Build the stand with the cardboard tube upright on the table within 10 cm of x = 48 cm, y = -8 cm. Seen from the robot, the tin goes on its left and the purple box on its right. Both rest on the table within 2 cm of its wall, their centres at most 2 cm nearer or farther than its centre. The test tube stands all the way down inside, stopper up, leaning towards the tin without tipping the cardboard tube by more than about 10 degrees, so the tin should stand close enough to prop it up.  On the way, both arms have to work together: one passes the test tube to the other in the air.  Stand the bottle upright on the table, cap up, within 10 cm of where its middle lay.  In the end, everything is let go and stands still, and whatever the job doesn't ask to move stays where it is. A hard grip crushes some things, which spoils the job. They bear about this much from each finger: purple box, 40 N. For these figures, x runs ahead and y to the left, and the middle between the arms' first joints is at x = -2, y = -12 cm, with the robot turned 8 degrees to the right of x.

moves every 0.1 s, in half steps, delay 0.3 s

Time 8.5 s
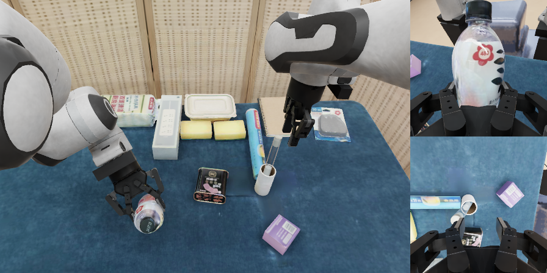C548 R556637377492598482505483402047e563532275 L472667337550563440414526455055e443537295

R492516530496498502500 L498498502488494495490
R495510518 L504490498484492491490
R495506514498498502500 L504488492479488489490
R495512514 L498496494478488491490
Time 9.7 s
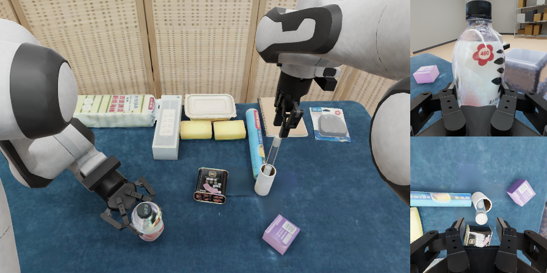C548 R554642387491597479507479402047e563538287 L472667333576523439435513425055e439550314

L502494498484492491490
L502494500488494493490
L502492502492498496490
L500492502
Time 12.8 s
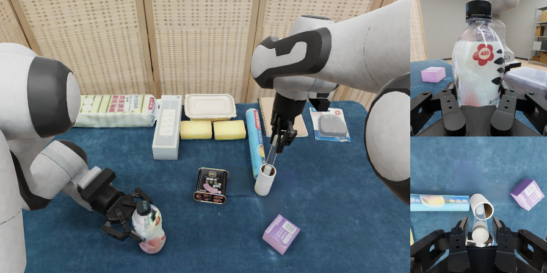C548 R553654384491597479507480402031e562539289 L473671332585503448448500415059e434560323

R500500500500500500479
R500500500500500500479
hold
hold
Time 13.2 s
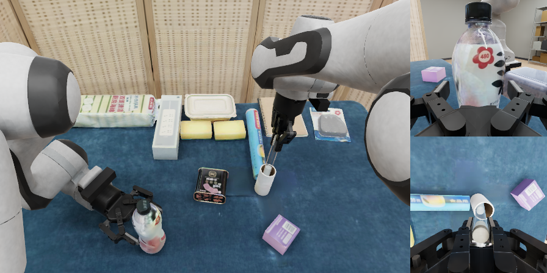C548 R553654384491597480507480402021e562539288 L473671332585504448448500415085e434560323

hold
R496476494506500496490 L479498513
R495452490512500493490 L459496524
R491414479519500491490 L434480542500498500500
R491398475519500491490 L423468552502494502500
R495394478514500493490 L437438553503488510500
R495394480510500493490 L457414548503484514500
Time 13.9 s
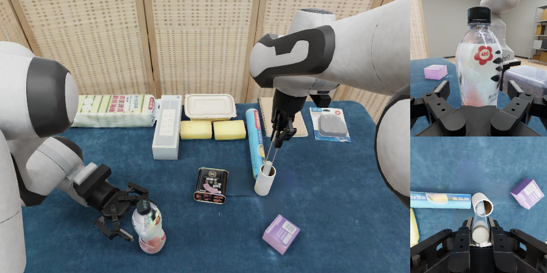C548 R552647383493599486507486401021e562536282 L467671335586505449449500414085e433560322

R473406484508500494490 L493402546503478518500
R453414485508500494490 L515412551503476520500
R416458489504500494490 L547430549505476520462
R400492494 L567436550505476520462
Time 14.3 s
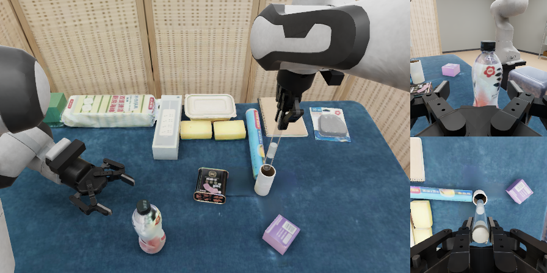C548 R550627379497600496507496400021e562530266 L456660345589511456456499410085e428554317

R390516498 L582446545505476518465
R396512504 L586454543505478518475
R416504503 L588460541503478516485
R428504502 L590462541503478516495
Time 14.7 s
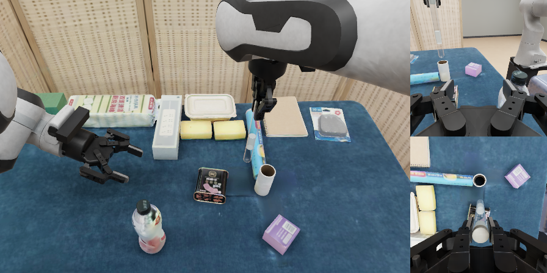C548 R531617376500600499507499400021e559529261 L466641358593528476476496403067e433538296

R450504501 L588462539503480516500
R464502504 L586464539503480516500
R486500503 L574468534503482514500
L561474527503486512500
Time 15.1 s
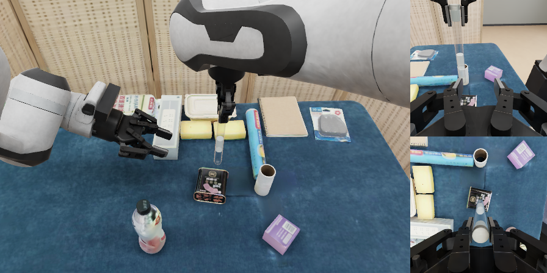C548 R513618375500600499507499400021e556530266 L484632367591540492492497400047e437531281

R504500502 L539482520502490508500
L529486518502492506500
L512494509
L504498502
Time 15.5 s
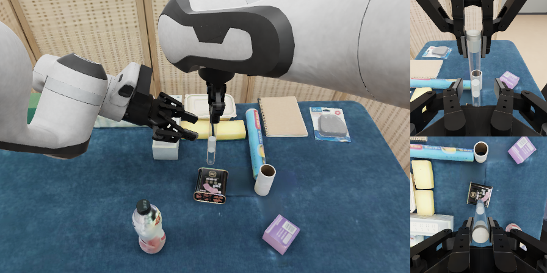C548 R509618376500600499507499400021e555531267 L499626374588548503504499400047e439529273

hold
hold
hold
hold
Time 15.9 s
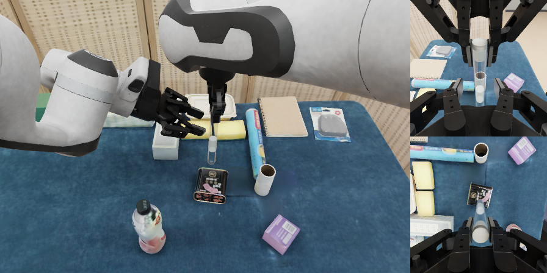C548 R510618376500600499507499400021e555531267 L502625375586550506507500400047e440529272

hold
L514508501500500500491
L530516500500500498491
L526514501500500500494
L520514503
L516508505
L522512501
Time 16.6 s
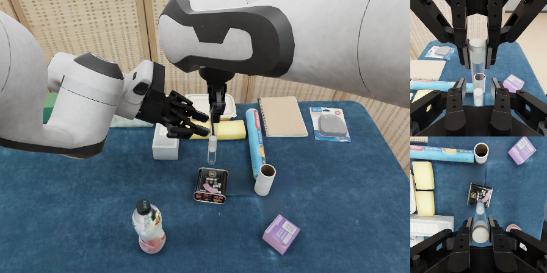C548 R510618376500600499507499400021e555531267 L505626375587549505506500400038e441529273

L520512503
L512506505
L510506503500500498500
L514508503
